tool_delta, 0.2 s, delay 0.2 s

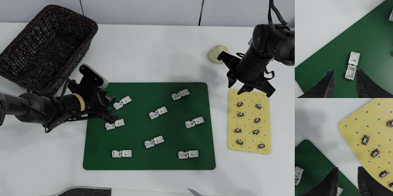R 238 768 481, -10 99 6, 74 11 -66, 24. L -115 785 460, 47 68 56, 74 4 -67, 26. Camera 866, -1 86 50, 100 1 0

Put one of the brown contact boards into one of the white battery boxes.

R514522529493503519499 L482504516484511513501
